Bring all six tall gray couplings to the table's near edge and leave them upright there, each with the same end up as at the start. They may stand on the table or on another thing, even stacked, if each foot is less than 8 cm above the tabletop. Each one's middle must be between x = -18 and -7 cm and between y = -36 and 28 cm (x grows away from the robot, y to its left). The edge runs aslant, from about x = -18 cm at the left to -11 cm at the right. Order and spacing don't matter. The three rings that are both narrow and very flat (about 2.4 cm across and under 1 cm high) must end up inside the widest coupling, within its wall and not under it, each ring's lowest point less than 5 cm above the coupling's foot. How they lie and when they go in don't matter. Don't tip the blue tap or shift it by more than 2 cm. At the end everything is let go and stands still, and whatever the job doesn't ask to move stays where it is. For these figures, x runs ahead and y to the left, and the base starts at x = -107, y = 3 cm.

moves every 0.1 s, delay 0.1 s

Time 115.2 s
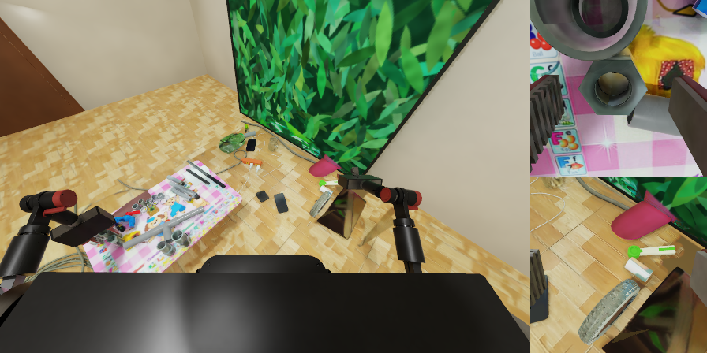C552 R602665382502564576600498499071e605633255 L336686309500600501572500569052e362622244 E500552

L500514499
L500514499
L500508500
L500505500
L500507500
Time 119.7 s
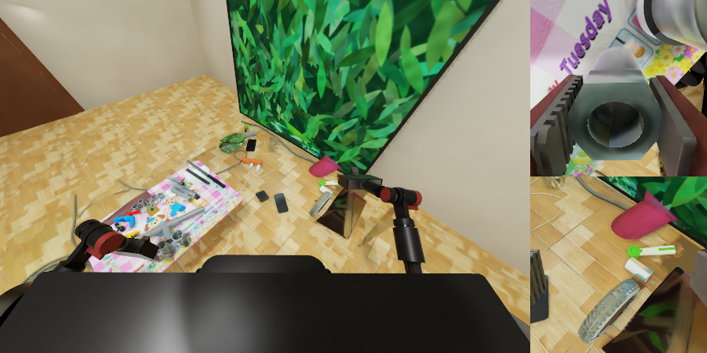C552 R602665382502564576600498499071e605633255 L386688291500600501599500489030e368626224 E500552

L500510500
L500506500
L500506500
L500505500
L500504500
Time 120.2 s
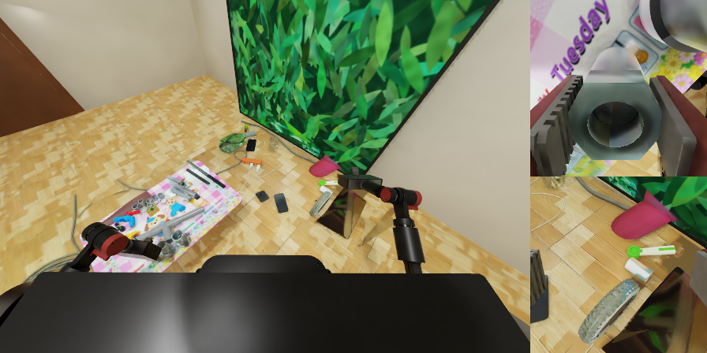C552 R602665382502564576600498499071e605633255 L386692291500600501599500489030e369626224 E500552

L500503500500500500518
L500501500500500500518
L500500500500500500511
hold
hold
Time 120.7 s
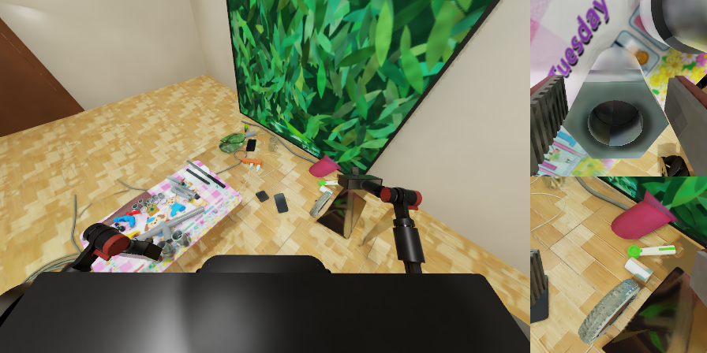C552 R602665382502564576600498499071e605633255 L386692291500600501599500489048e369626224 E500552

hold
L500493500
L500486500
L500484501
L500484500
L500470500500500500511
L500457500500500500511
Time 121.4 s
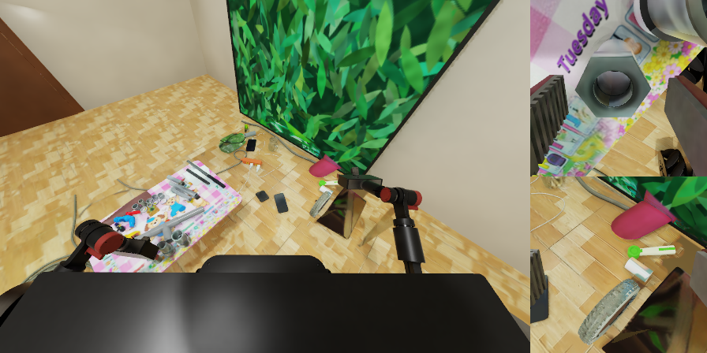C552 R602665382502564576600498499071e605633255 L386682291501600500599499489054e368626225 E500552

L499474501501500500505
L499494501
hold
hold
hold
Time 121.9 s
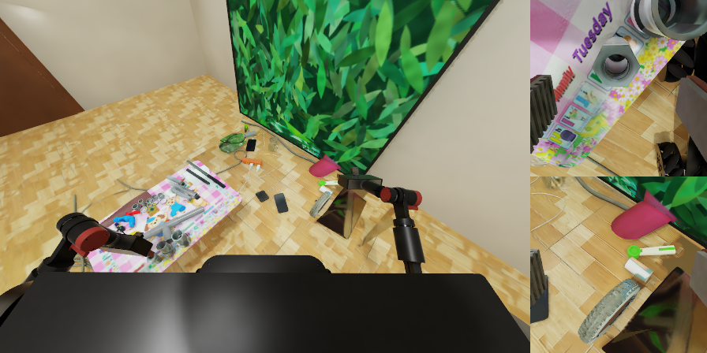C552 R602665382502564576600498499071e605633255 L386675291501600501599500489059e367625229 E500552

L496501503499499501500e499500504
L485504509499496502500e497499508
L471507517499491504500e494497512
L458508523499486505500e491495518
L447506527499482504500e489493522
L440502528499479503500e488491525
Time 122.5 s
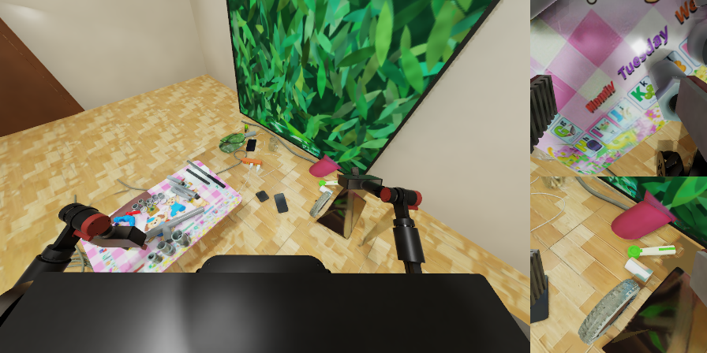C552 R602665382502564576600498499071e605633255 L368678300494600497599506509059e363623236 E500552

L437499528500477502500e487490526
L440495526502477500500e487488525
L444492523503477498500e488488523
L451492518503478497500e490488521
L461492513504481497500e492490516
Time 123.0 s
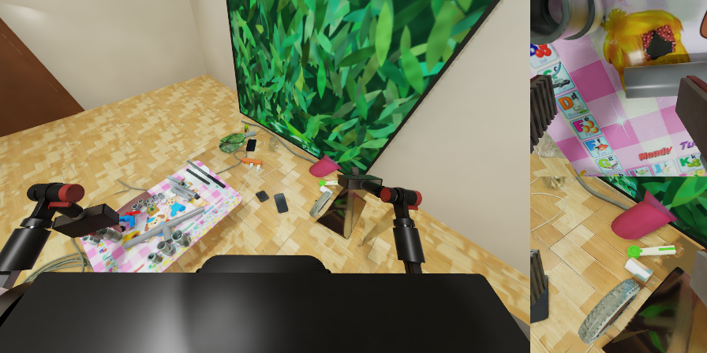C552 R602665382502564576600498499071e605633255 L337676312496600497586505550059e357618248 E500552

L473493510503485497500e494492511
L485496506502491497500e496495508
L494499502501497499500e499498502
hold
hold
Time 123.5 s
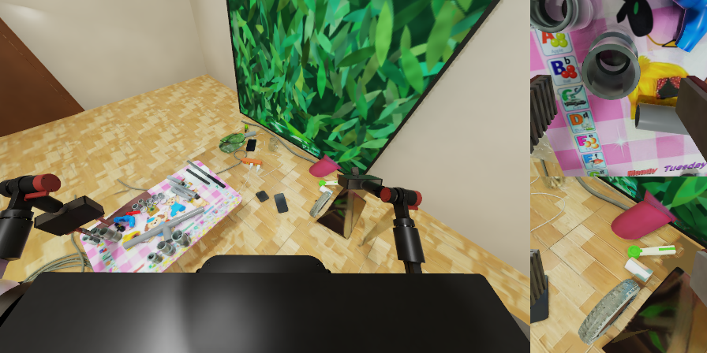C552 R602665382502564576600498499071e605633255 L329674315500600500578500563059e355615252 E500552

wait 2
L499506500
L499512499
L499514498
L499512499
L499511499
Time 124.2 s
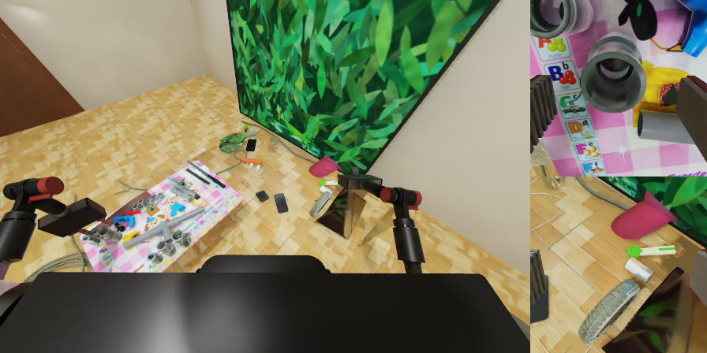C552 R602665382502564576600498499071e605633255 L328679315500600501578500563059e356616251 E500552

L500513500
L500514500
L500514500
L500509499
L500505500
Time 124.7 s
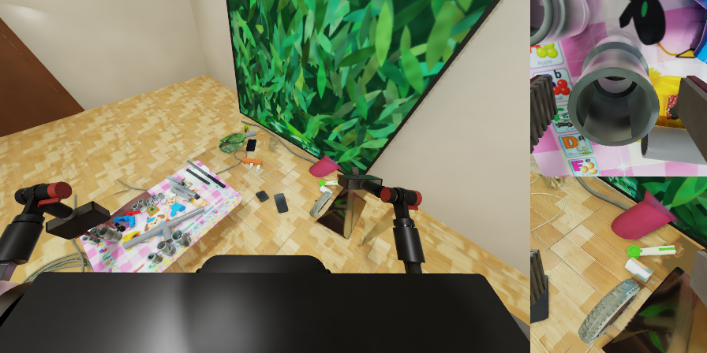C552 R602665382502564576600498499071e605633255 L328685315500600501578500563059e357617251 E500552

L500506500
L500504500500500500472
L500502500500500500472
L500501500500500500481
L500500500500500500489
